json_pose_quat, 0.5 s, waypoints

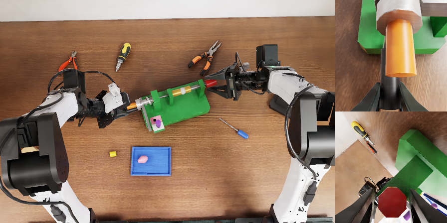R 442 -107 83, 18 88 -43, -68 -20 -70, 38. L 367 172 39, 17 -69 -71, -96 -28 4, 18. Camera 39 34 883, 36 0 -93, -2 -100 -1
{"right": {"position": [0.442, -0.107, 0.083], "rotation": [0.519, -0.765, 0.359, 0.125], "gripper": 0.038}, "left": {"position": [0.367, 0.172, 0.039], "rotation": [0.244, 0.744, -0.547, 0.296], "gripper": 0.018}}

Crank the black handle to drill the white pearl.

{"left": {"position": [0.414, 0.174, 0.095], "rotation": [0.227, 0.737, -0.555, 0.311], "gripper": 0.003}}
